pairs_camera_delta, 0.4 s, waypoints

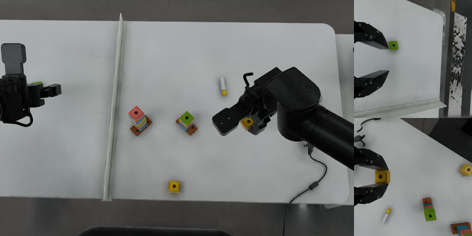R 196 12 1094, 0 31 95, -55 -79 26, 31. L -384 -86 1150, 0 -20 98, 100 -4 0, 55. Camera 1155, 0 -31 -95

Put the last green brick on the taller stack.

R: position x=-116 y=-16 z=+4 rotation rx=-0.4 ry=-3.1 rz=-8.7 grip=-12 | L: position x=-43 y=-12 z=+18 rotation rx=+0.0 ry=-3.1 rz=-7.2 grip=+1
